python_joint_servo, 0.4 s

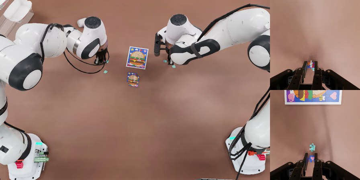R joints 10 31 25 -122 -19 145 -33, 446 -197 14, -6 1 -100, 99 -13 -6, 19. L joints -39 29 -1 -120 -1 150 -106, 458 167 25, 0 0 -100, 93 -36 0, 17. Camera -187 17 1302, 34 -1 -94, -3 -100 0
right.servo_j([0.175, 0.539, 0.432, -2.121, -0.339, 2.535, -0.579])
right.gripper.move(0.019)
left.servo_j([-0.682, 0.512, -0.013, -2.097, -0.022, 2.618, -1.853])
left.gripper.move(0.017)

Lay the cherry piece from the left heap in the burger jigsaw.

right.servo_j([0.163, 0.513, 0.449, -2.133, -0.324, 2.518, -0.585])
